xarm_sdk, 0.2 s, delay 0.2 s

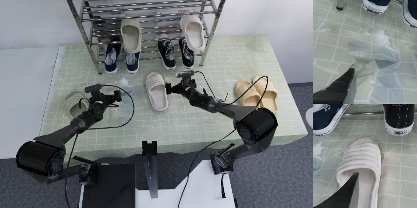R 373 -125 143, 78 26 -57, 21 -97 -15, 99. L 337 212 135, 80 -14 -58, 4 -96 28, 100. Camera -148 11 907, 47 -3 -88, -7 -100 0
right.set_servo_cartesian([373.4, -125.4, 142.8, -165.4, -53.9, 0.6])
right.set_gripper_position(838)
left.set_servo_cartesian([337.2, 212.0, 135.4, 154.1, -49.6, 22.9])
left.set_gripper_position(843)

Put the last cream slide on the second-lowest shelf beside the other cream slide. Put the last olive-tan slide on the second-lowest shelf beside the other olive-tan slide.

right.set_servo_cartesian([289.9, -68.1, 103.2, -171.4, -53.2, 3.7])
right.set_gripper_position(850)
left.set_servo_cartesian([240.1, 298.6, 92.3, 163.5, -51.3, 36.4])
left.set_gripper_position(847)
